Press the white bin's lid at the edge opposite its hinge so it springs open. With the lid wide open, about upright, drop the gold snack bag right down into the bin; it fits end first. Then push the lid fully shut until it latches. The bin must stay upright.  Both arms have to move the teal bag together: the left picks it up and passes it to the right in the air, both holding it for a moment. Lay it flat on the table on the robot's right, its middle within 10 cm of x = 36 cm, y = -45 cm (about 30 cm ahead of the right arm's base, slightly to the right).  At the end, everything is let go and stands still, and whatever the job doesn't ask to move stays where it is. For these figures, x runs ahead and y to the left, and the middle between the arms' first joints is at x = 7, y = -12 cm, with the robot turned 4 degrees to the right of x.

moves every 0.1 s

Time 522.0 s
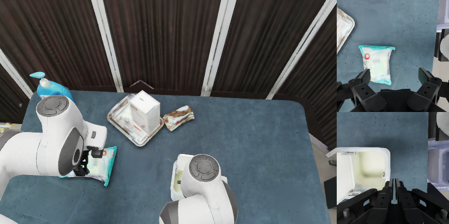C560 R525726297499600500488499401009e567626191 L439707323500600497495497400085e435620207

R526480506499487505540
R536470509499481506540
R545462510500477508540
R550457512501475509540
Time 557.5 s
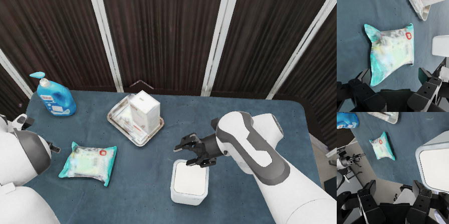C560 R517713329424565494561567457066e571613228 L389754346571570488568428486085e413634292

R495494520515490514500 L494530512497498498500
R494493520516490515500 L501526510
R495493518514492513500 L503519508
R496494519515493514500 L501512508
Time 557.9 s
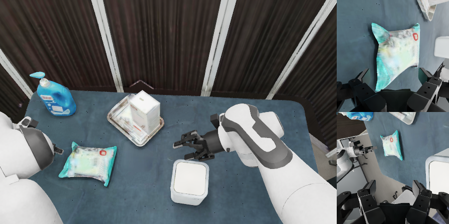C560 R515711333417556493555579473066e570613236 L389762347572568486567426489085e411639297

R496494519515493514500 L497508508
R496494518515493513500 L495505508
R497495518514494512500 L495505508
R497495517513495511500 L495505508
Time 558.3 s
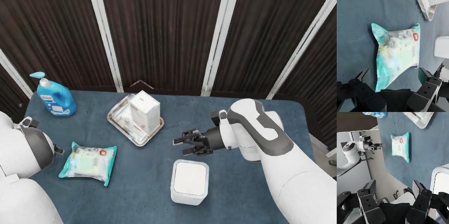C560 R514710336412548493548587486066e569613241 L389762347572568486567426489085e411640297

R497495517513496511500 L495505507
R498496515511497509500 L495505506
R499496514511498509500 L496505505
R499496513511498508500 L498504503
